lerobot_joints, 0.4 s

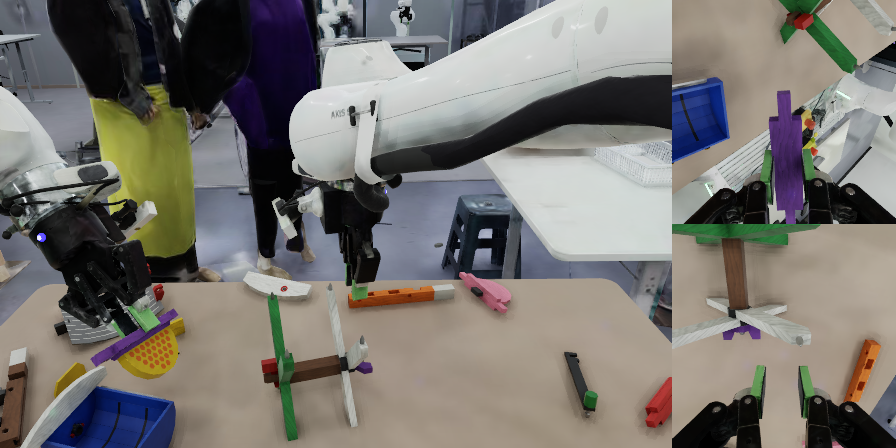R joints 47 18 -14 -92 4 112 -72, 542 -33 159, 1 2 -100, 96 26 1, 32. L joints -26 -11 21 -129 -34 96 17, 389 230 197, -34 -60 -72, -4 -76 65, 26. Camera -90 -28 567, 90 3 -44, 3 -100 -2
{"right_j1.pos": 46.9, "right_j2.pos": 18.5, "right_j3.pos": -14.2, "right_j4.pos": -92.5, "right_j5.pos": 4.0, "right_j6.pos": 111.9, "right_j7.pos": -71.8, "right_grip.pos": 37, "left_j1.pos": -25.8, "left_j2.pos": -11.1, "left_j3.pos": 21.5, "left_j4.pos": -128.5, "left_j5.pos": -34.0, "left_j6.pos": 95.9, "left_j7.pos": 16.6, "left_grip.pos": 30}

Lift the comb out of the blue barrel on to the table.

{"right_j1.pos": 47.2, "right_j2.pos": 16.0, "right_j3.pos": -14.0, "right_j4.pos": -95.2, "right_j5.pos": 4.6, "right_j6.pos": 114.4, "right_j7.pos": -73.1, "right_grip.pos": 37, "left_j1.pos": -24.6, "left_j2.pos": -1.6, "left_j3.pos": 26.3, "left_j4.pos": -121.6, "left_j5.pos": -47.2, "left_j6.pos": 82.1, "left_j7.pos": 22.7, "left_grip.pos": 0}
